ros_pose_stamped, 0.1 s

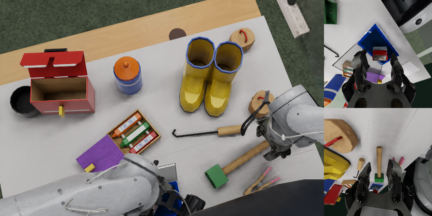R 302 -259 59, 0 0 -100, -96 -29 0, 46. L 240 45 57, -12 -13 -98, -73 68 0, 63. Camera 193 38 1048, 26 -7 -96, -28 -96 0
right_pose: {position: {x: 0.3016, y: -0.2586, z: 0.0591}, orientation: {x: 0.804, y: -0.595, z: -0.002, w: 0.001}}
right_gripper: {position: 0.0457}
left_pose: {position: {x: 0.2402, y: 0.0451, z: 0.0571}, orientation: {x: 0.397, y: -0.914, z: 0.036, w: 0.079}}
left_gripper: {position: 0.0629}

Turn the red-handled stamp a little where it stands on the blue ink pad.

right_pose: {position: {x: 0.3019, y: -0.2586, z: 0.0590}, orientation: {x: 0.804, y: -0.595, z: -0.002, w: 0.001}}
left_pose: {position: {x: 0.2383, y: 0.0451, z: 0.0510}, orientation: {x: 0.395, y: -0.914, z: 0.035, w: 0.080}}
left_gripper: {position: 0.0584}
